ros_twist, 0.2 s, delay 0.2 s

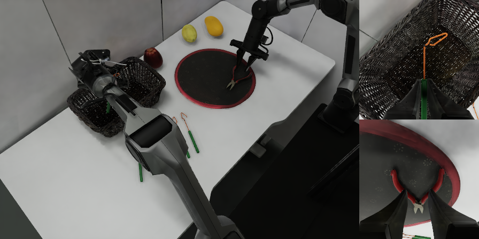R 351 -258 42, -7 34 -94, -98 -18 1, 29. L 536 198 140, 29 -32 -90, -70 -71 2, 7. Camera -14 451 839, 38 -39 -84, -71 -71 1

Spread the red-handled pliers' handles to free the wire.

right_twist: {linear: {x: 0.000, y: 0.000, z: 0.000}, angular: {x: 0.00, y: 0.00, z: 0.00}}
right_gripper: {position: 0.071}
left_twist: {linear: {x: 0.037, y: 0.008, z: -0.114}, angular: {x: 0.07, y: 0.11, z: 0.11}}
left_gripper: {position: 0.000}
